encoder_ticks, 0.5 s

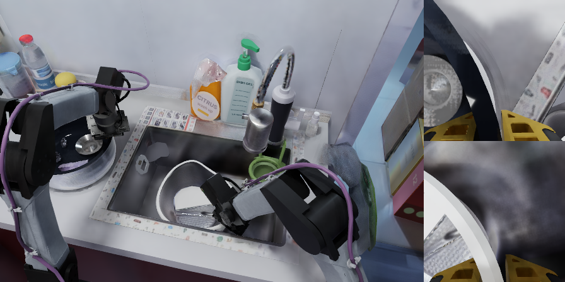R joints 50 132 69 -8 17 75, 315 -3 100, 42 6 -91, -40 -88 -24, 12. L joints 2 107 75 -37 -14 -23, 420 368 268, 34 25 -91, 48 -87 -6, 11. Camera -141 -40 981, 63 13 -76, 20 -98 0
2621,3550,2838,1953,2238,2896,12,2075,3268,2904,1631,1892,1786,11

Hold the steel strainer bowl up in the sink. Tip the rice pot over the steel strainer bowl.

2630,3459,2941,1785,2251,2922,0,2054,3124,3074,1444,1892,1759,0
